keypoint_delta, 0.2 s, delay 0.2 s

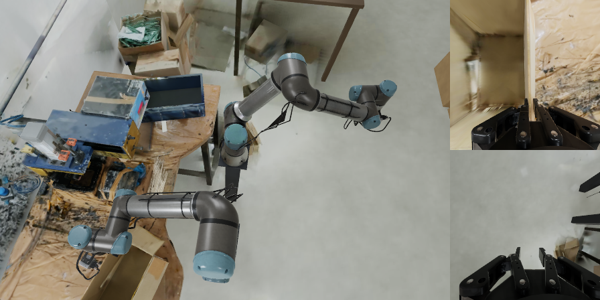R 751 1349 847, 0 100 0, -100 0 -5, 45. L -483 1281 168, 0 100 -1, -91 0 41, 14. Camera 1449, 0 89 45, 100 0 0

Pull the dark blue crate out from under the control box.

R500500500495500500504500500 L494529489514500496490500507
